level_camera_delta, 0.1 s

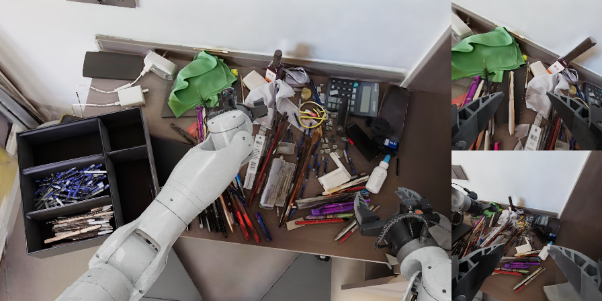R 315 913 210, -13 59 80, 99 2 14, 79. L 36 1075 479, 10 78 62, 95 -26 18, 79. Camera 1148, 0 95 32, 100 0 0

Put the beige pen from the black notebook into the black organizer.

L499505494495496513500
